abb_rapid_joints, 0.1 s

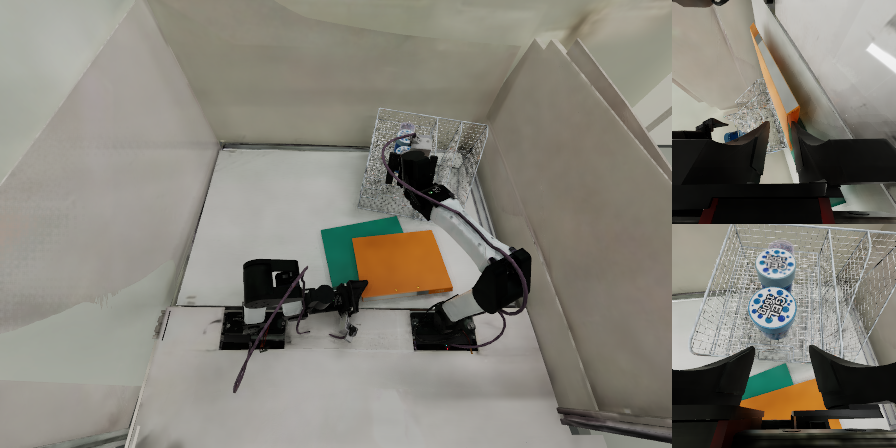R joints 26 87 75 -16 31 13, 431 -187 256, 91 -13 -39, -13 -99 4, 87. L joints -78 106 12 75 -1 90, 110 -46 42, 20 -92 -33, -6 32 -94, 33. Camera -164 51 966, 49 -1 -87, 0 -100 1
T_ROB_R: MoveAbsJ [25.8,86.7,75.1,-15.6,30.8,12.5], vmax, fine, tool0;
T_ROB_R: g_MoveTo 87.0;
T_ROB_L: MoveAbsJ [-78.4,106.3,12.1,75.0,-1.1,90.3], vmax, fine, tool0;
T_ROB_L: g_MoveTo 33.1;

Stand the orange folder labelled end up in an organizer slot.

T_ROB_R: MoveAbsJ [26.8,86.1,75.6,-12.4,31.1,13.3], vmax, fine, tool0;
T_ROB_R: g_MoveTo 88.0;
T_ROB_L: MoveAbsJ [-78.6,106.9,12.8,74.8,-1.1,89.6], vmax, fine, tool0;
T_ROB_L: g_MoveTo 32.4;
